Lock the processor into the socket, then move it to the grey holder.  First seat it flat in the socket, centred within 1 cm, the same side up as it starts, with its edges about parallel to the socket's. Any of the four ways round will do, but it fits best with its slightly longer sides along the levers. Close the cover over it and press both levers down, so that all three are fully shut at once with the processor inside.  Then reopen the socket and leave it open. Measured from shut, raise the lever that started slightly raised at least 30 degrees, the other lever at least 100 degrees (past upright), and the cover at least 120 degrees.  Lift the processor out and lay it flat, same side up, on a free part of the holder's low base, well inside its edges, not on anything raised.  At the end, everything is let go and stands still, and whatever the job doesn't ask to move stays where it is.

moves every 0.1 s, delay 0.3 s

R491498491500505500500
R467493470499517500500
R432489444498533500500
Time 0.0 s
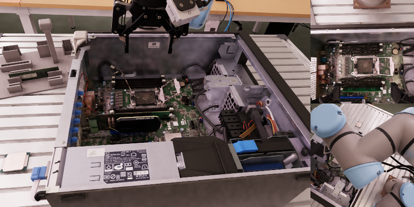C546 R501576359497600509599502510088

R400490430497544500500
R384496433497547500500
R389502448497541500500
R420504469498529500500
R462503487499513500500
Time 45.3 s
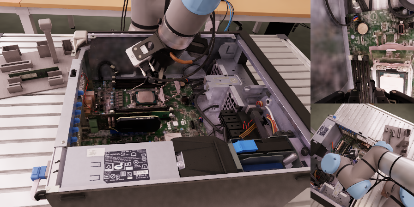C546 R502608377473591531503533405019

R503501497501501501500
R502501498
R502501498
R502501499
R503501499
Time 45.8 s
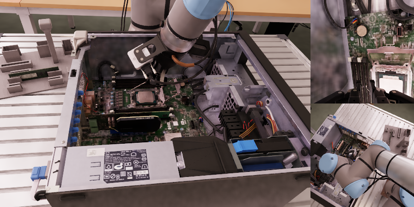C546 R504608376473591532502534406019

R503501498500500501500
R503501498
R502501498
R502501499500499501500
R503501499
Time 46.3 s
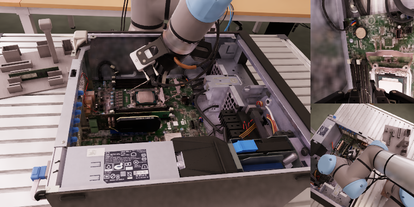C546 R505609376472590533502535406019

R503501499
R502501499
R501501498
hold
hold
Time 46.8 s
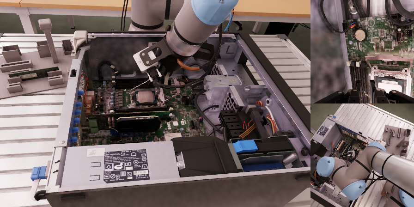C546 R505610376470590533502535406019

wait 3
R501500501499500501500
R502500502499500502500
R502500503
R502500502500500502500
R502500503
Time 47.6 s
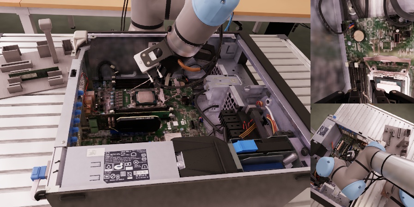C546 R506610376470590532502534406019

R502500503500500502500
R502500503500500502500
R502500503
R502500503500500502500
R502501504501500502500
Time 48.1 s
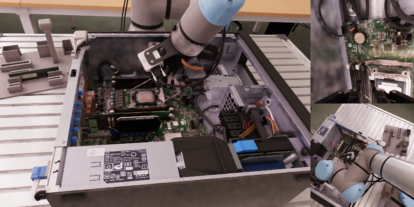C546 R507610376467589532501534406019

R502501504501500503500
R501501504
R501500502
hold
hold
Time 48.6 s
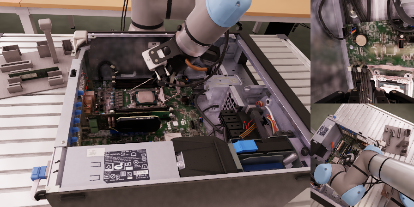C546 R508610377464588532500534406019

hold
hold
R500500500500500500481
R500500500500500500481
R500500500500500500482
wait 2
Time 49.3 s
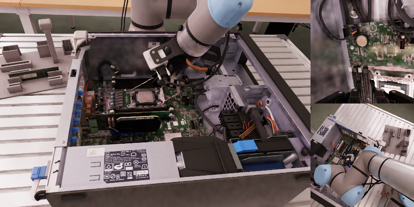C546 R508610378464588532499534406010

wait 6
R497494499
R494489498
R493487497
R492488498
R491488498
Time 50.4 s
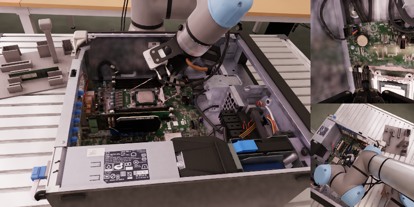C546 R508609378464588532500534406000

R490487497
R488489497
R487490498
R485491498
R488493498
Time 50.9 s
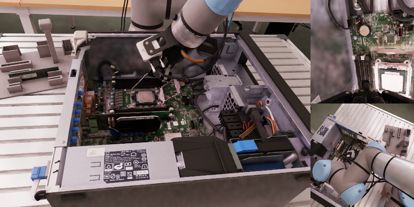C546 R504603377464588532500534406000

R488496497
R489499497
R488500497
R490501498
R491501499
